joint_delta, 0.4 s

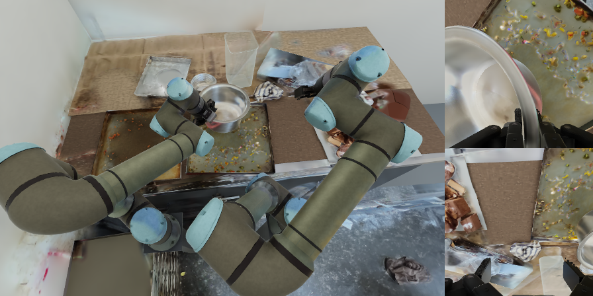R joints 44 -128 112 -96 -71 -41, 369 -335 713, 47 -1 -88, 1 100 -1, 88. L joints 48 -98 124 -139 -91 -87, 447 37 507, 26 -27 -93, -66 65 -37, 16. Camera -133 1 1321, 46 -1 -89, -6 -100 -2

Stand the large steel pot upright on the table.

L524501499499496511484
